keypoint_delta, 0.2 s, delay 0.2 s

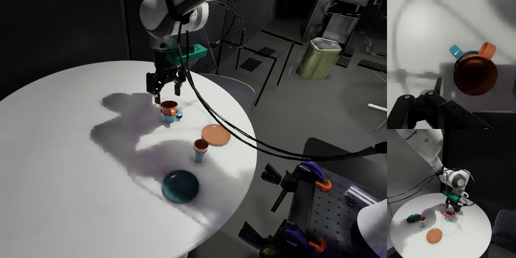R -45 457 618, 8 98 -20, -67 -10 -73, 88. Camera 537, 6 69 72, 100 -9 0

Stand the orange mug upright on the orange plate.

R504523494503500503497500496
